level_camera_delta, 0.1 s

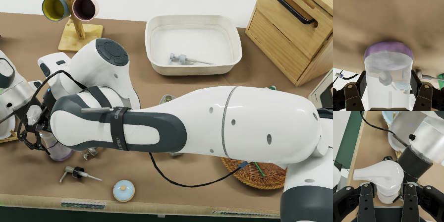R -311 649 359, -66 75 -1, -3 -1 100, 41. L -307 810 355, 50 71 -49, 70 0 71, 69. Camera 851, 3 86 52, 100 -4 0

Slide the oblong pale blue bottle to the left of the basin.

R501501497500500500460 L500500500500500500460
